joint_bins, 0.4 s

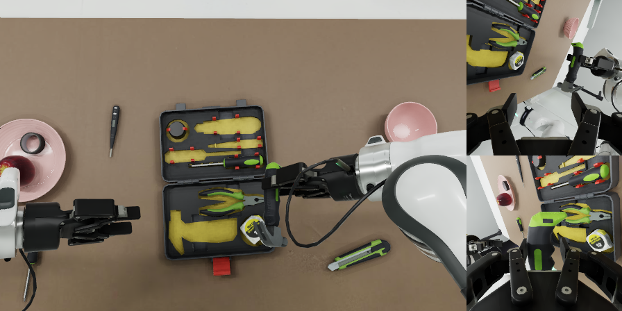R joints -1 -1 16 -125 62 117 -8, 488 -85 202, -6 80 -60, -21 -60 -77, 49. L joints -13 -19 5 -143 -69 111 7, 428 168 236, 4 -89 -45, 37 -40 84, 68. Camera 439 7 869, 16 -2 -99, -1 -100 2

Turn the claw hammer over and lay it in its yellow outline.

136 140 130 122 190 110 120 25 118 140 134 122 75 102 126 197
